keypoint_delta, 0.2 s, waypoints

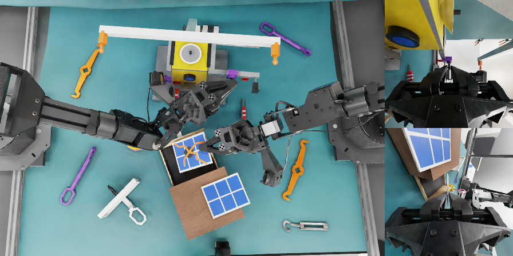R 36 674 86, -83 51 -23, -49 -86 -14, 3. L 87 617 221, 81 0 59, 1 -100 -1, 8. Camera 778, 0 98 20, 100 0 0

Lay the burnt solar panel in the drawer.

R498499499498496500502504501 L498512500499514501498498501
